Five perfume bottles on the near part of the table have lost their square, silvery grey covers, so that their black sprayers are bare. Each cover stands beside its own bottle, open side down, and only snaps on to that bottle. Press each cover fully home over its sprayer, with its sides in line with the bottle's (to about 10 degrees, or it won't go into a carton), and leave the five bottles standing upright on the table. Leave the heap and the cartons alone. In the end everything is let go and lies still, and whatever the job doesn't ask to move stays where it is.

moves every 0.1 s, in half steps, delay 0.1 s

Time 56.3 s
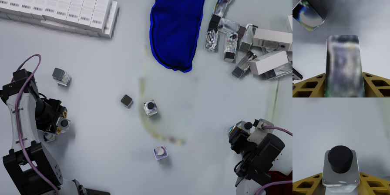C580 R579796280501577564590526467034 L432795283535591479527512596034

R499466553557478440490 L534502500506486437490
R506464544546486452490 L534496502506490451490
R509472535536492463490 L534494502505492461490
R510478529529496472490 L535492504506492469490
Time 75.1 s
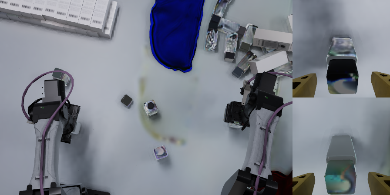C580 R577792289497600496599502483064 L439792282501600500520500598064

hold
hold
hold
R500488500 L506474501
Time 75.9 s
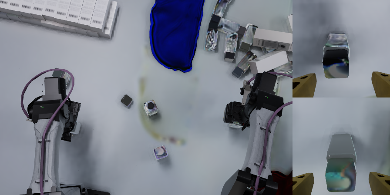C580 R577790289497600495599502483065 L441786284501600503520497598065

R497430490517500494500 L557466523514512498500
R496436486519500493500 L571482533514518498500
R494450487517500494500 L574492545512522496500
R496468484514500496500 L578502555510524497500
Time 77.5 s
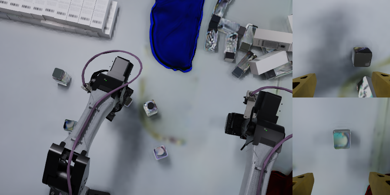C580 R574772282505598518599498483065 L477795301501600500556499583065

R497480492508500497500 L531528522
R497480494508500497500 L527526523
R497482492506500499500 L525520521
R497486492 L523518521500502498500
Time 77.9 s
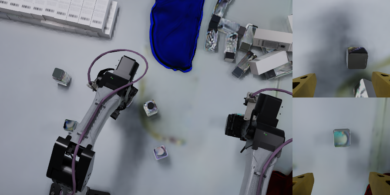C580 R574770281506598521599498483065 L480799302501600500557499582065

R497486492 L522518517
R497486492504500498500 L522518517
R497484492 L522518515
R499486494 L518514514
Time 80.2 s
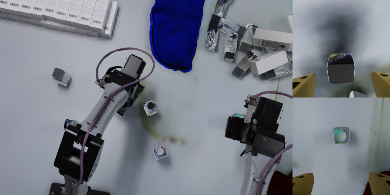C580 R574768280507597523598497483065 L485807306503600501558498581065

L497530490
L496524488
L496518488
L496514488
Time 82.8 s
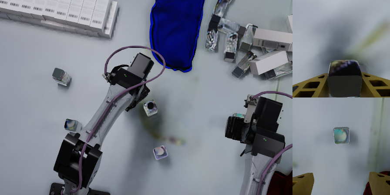C580 R574768280507597523598497483065 L491793304504600502576496565031

L549440472500540500490
L541460475496530502490
L532476480494520503490
L521488487494512503490
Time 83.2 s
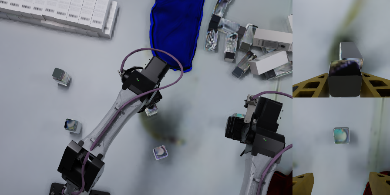C580 R574768280507597523598497483065 L500785300504600502588495548030

L517496490496508502490
L515496492
L518496496500504500490
L520496497
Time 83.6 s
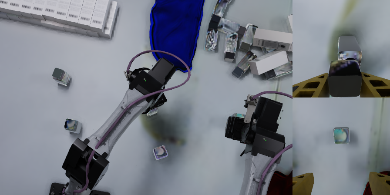C580 R574768280507597523598497483065 L502786298502600499590499544031

L520496499500502500490
L520496499500502500490
L516494500
L510490501
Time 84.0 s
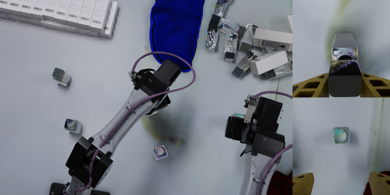C580 R574768280507597523598497483065 L505787297501600497591500541031

L504488501
L504488503
L504488503
L504488503
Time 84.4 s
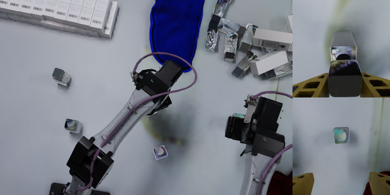C580 R574768280507597523598497483065 L505787297501600497591500541031

L502490504
L502496502
hold
hold
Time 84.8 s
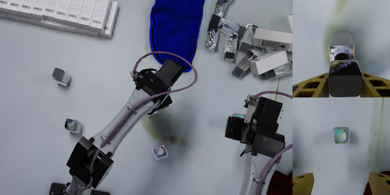C580 R574768280507597523598497483065 L506786297502600498591499541031

L498502498
L494504497502502500490
L494510497
L494514497
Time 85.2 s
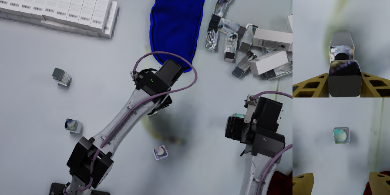C580 R574768280507597523598497483065 L506786297501600498591500542031

L496514501
L498512502
L498514502
L498516502
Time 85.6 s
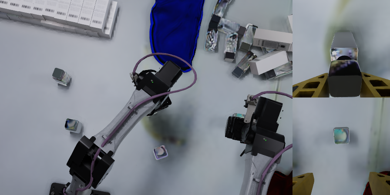C580 R574768280507597523598497483065 L505789297501600497591501542031

L498518502
L499516504
L494530497500502502490
L491542491495502505490
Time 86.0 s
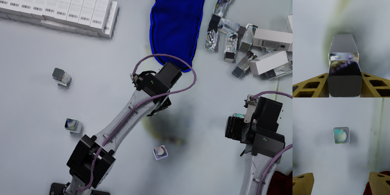C580 R574768280507597523598497483065 L505791297501600497591500542031

L488546487493502507490
L486550486489502509490
L484556482487502510490
L481562480485502512490
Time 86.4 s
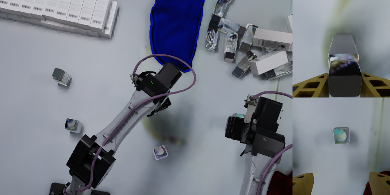C580 R574768280507597523598497483065 L505792297501600498591500542031

L479568478483502512490
L479572475484502514490
L476578473482502516490
L474578471480502517490
L500500500500500500490
L500500500
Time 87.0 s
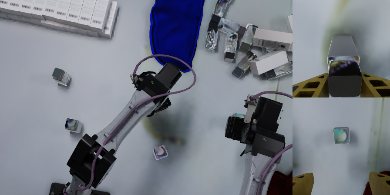C580 R574768280507597523598497483065 L505793297501600497591500542031

L500500500
hold
L500500500500500500535
L500500500500500500535
L500500500500500500530
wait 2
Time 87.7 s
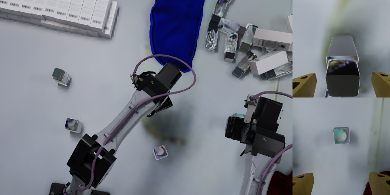C580 R574768280507597523598497483065 L505793297501600497591500542064

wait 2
L498468496
L495434495504500498500
L490410487517500488500
L481402476527500478500
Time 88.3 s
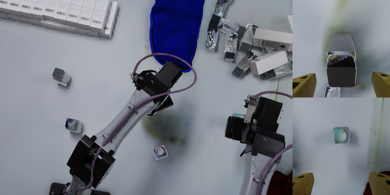C580 R574768280507597523598497483065 L506789297502600498591499542065

L466388456533500474500
L459380451535500471500
L476418471526500481500
L488462487515500490500
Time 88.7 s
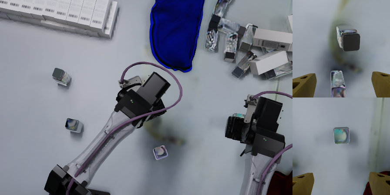C580 R574768280507597523598497483065 L500771290513598513590483540065

hold
L500514502
L500510502
L501510504
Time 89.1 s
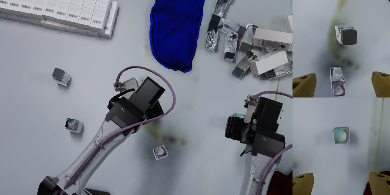C580 R574768280507597523598497483065 L499768289516597516589479540065

L501508504
L503502506
L501500504
hold
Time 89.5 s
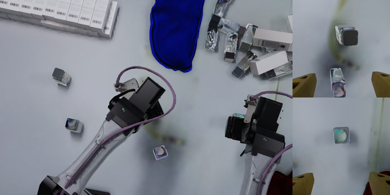C580 R574768280507597523598497483065 L499769289516597516589479540065

hold
hold
hold
hold
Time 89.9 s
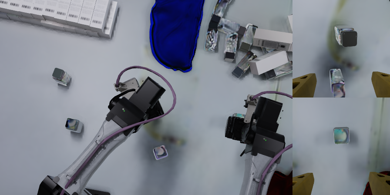C580 R574768280507597523598497483065 L500769289516597517589479540065

hold
hold
hold
hold
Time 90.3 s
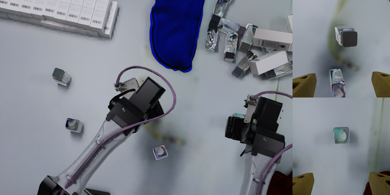C580 R574768280507597523598497483065 L499769289516597517589479540065

hold
hold
hold
hold
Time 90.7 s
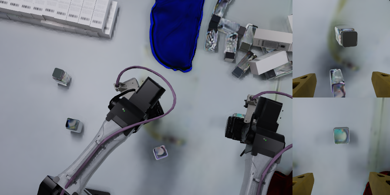C580 R574768280507597523598497483065 L499769289516597517589479540065

hold
hold
hold
hold
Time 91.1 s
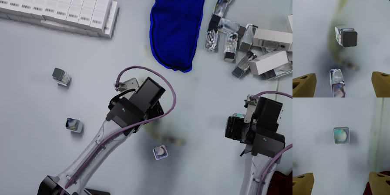C580 R574768280507597523598497483065 L499769289516597517589479540065

done
